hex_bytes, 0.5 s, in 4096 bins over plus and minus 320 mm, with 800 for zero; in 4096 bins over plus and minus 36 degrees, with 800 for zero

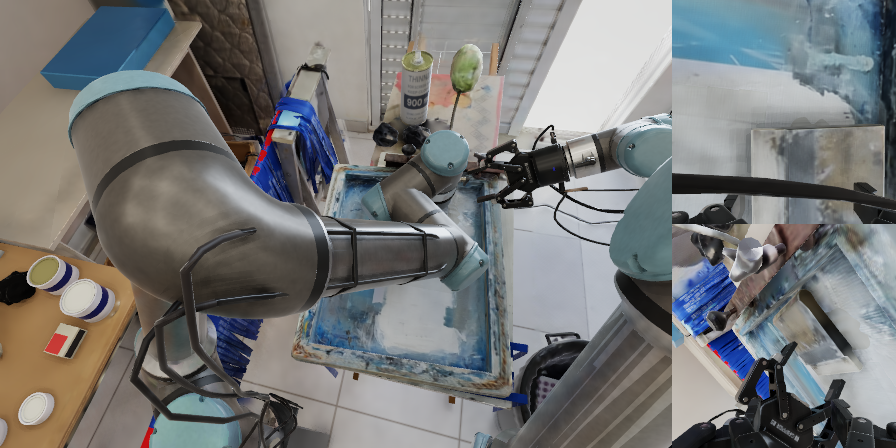R 224 642 482, -88 46 9, 29 69 -66, 61. L 132 741 485, 4 96 26, 14 -26 95, 87. Camera 775, -11 84 53, 99 13 0

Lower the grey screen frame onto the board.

8008008008008008004B88027F9820800800800000
